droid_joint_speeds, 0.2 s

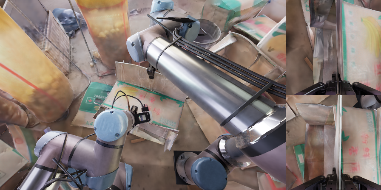R joints -55 -98 -94 -91 103 -35, 437 -28 421, -31 8 -95, -89 35 31, 5. L joints -103 -44 -145 -64 89 96, 217 59 366, 27 -9 -96, 91 -31 29, 6. Camera 82 0 945, 42 3 -91, 3 -100 -1

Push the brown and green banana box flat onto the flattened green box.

[0.07, -0.13, 0.13, -0.04, -0.05, -0.20, 1.00, -0.17, -0.17, 0.00, 0.15, 0.13, -0.44, 1.00]
